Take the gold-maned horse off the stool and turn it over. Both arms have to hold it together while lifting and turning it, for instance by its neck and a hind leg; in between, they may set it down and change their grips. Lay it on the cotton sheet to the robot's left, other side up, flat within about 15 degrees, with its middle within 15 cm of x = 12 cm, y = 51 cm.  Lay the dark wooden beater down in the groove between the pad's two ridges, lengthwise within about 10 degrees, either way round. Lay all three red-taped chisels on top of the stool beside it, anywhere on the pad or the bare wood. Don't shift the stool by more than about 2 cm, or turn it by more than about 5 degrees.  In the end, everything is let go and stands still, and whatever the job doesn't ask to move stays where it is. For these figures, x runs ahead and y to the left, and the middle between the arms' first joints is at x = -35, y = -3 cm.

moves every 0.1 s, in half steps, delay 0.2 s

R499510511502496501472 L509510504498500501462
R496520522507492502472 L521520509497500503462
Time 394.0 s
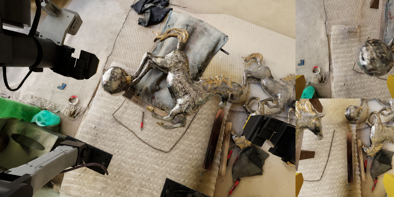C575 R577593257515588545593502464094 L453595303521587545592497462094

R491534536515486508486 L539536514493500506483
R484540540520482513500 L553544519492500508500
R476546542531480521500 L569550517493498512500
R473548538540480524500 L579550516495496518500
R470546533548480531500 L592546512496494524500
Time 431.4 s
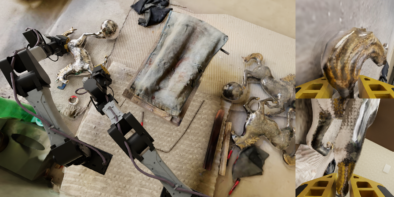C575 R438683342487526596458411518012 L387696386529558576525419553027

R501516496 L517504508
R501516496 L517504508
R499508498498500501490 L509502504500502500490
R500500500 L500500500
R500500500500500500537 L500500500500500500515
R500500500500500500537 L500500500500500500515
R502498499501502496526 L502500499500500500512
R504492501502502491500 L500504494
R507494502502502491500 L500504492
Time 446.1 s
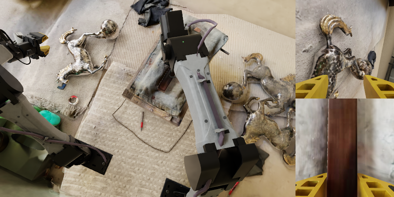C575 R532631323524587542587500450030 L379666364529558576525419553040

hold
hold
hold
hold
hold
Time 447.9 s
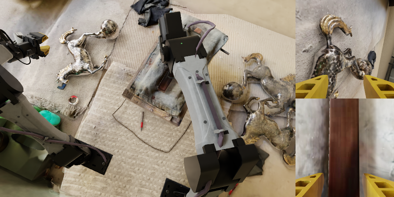C575 R532632323525587542586500449044 L379666364529558576525419553040

R490424501508498500500
R489418497508500500500
R487416491508500500500
R487426458508498498500
R488440426505498496500
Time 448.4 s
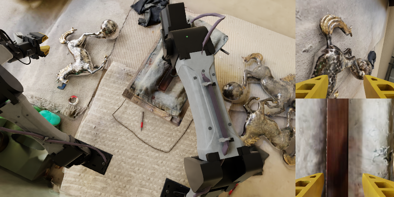C575 R532621319525588540586498449044 L379666364529558576525419553040

R488458389502496491486
R489466377503496487486
R482490374504492484493
R479512377502490485500
R473536379502488485500
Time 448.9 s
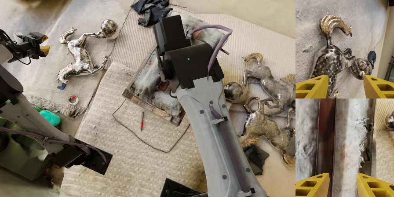C575 R528615298526588540589495454031 L379666364529558576525419553040

R469546384505486488500
R460560391508484492500
R455568396511482495500
R450582408514482496500
R446590415514482498500
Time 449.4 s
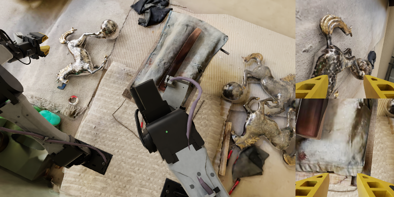C575 R517629271522586547595492470031 L379666364529558576525419553040

R444600430516484500500
R444606440517484502500
R449608458515486502500
R454610469515490500500
R459622486509494495500
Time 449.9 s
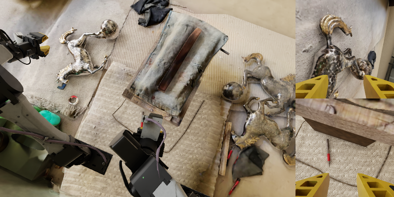C575 R502648259509581558599500485031 L379666364529558576525419553040

R467634494504498491500
R486622510501502489500
R499606519501502487500
R510580522501502489500
R518562522501502487500
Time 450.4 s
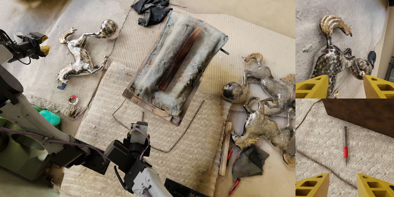C575 R492673260504579562599504489031 L379666364529558576525419553040

R523538515499500488500
R518522505499500488500
R513510503500500492500
R511508501500500494500
R511508501500500494500
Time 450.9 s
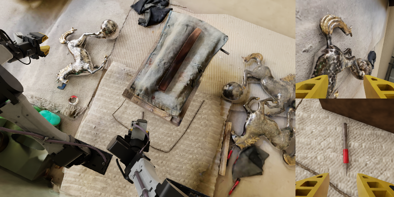C575 R493679262506579561599502488031 L379666364529558576525419553040

R511508501500500494500
R511508501500500494500
R509504502
R506502500
hold
hold
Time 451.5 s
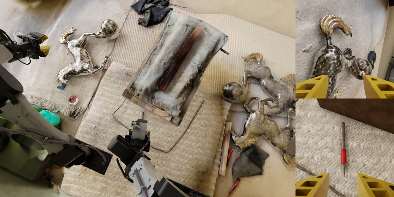C575 R494680263508579561599499488031 L379666364529558576525419553040

hold
hold
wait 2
R500512508
R500524516500498500500
R502540524499494498500
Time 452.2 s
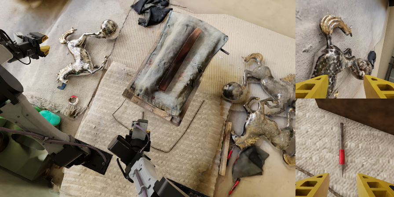C575 R494681263508578562599500488031 L379666364529558576525419553040

R502548529498492499500
R502550524495492497500
R500548523493492498500
R491534521496494501500
R483520521497494503500
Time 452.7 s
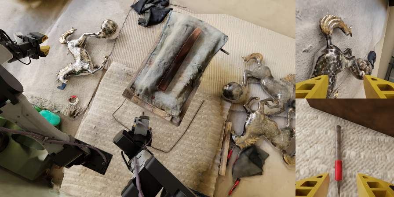C575 R497691268509578562599497489031 L379666364529558576525419553040

R475510521500494506500
R479512516497494505500
R484512509495496505500
R485512504495496504500
R486512502493496504500
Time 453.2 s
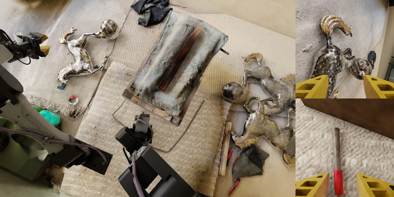C575 R497692271509576564599498489031 L379666364529558576525419553040

R486512502493496504500
R485512500493496504500
R485512500493496504500
R485512500493496504500
R485512500493496504500
R485512500493496504470
R485512500493496504470
R489512499493496504490
R489512497493496504492
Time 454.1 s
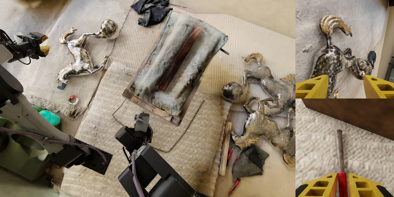C575 R496692272508576564599498489010 L379666364529558576525419553040

R489512497492496502492
R493510496494496502492
R493510496494496502492
R492510494494496502492
R494510493494496502492
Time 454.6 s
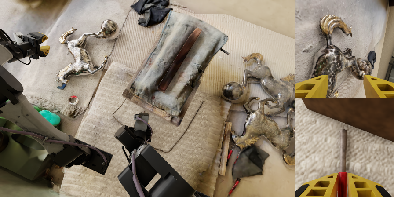C575 R496692272508576564599498489010 L379666364529558576525419553040

R494510493495498504492
R494510493495498504492
R494510493494498502492
R494510493494496502492
R494510493495496504492
R496488486494496502492
R498466478494498502492
R494436462495498504492
R485408452500498508492
R472376452511500516492
R467358453517502518492
R473350455521506517492
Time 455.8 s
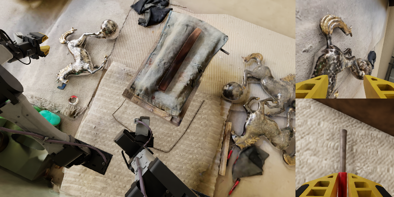C575 R497684263510581557599492493010 L379666364529558576525419553040

R477346463525508516492
R476336482529510521492
R468322503534510526492
R469314531537512529492
R478316549535514528492
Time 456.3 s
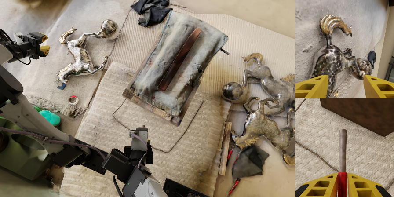C575 R495658252508579561600494494010 L379666364529558576525419553040

R496332576530516525492
R512344596527518522492
R529366612521518515492
R532382618514514513492
R536406623506514509492
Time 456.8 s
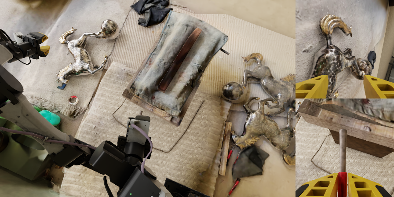C575 R496630267507570571598509482010 L379666364529558576525419553040

R536430625500512506492
R539446626497512505492
R541450628498514507492
R541458630498514507492
R544464631495516505492
